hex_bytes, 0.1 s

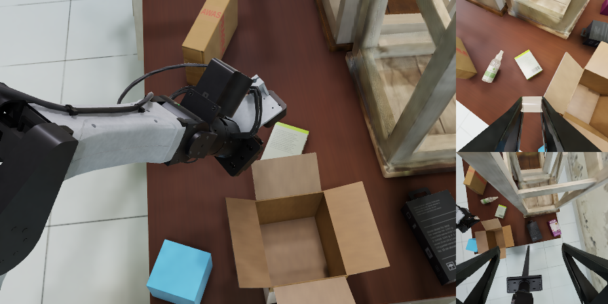R 360 354 273, 1 88 48, 100 0 -2, 98. L 26 667 405, 43 82 38, 61 5 -79, 28. Camera 850, -1 86 51, 100 1 0

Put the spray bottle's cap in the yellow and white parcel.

8008008008008008000008168AE8087C27EE84EC55
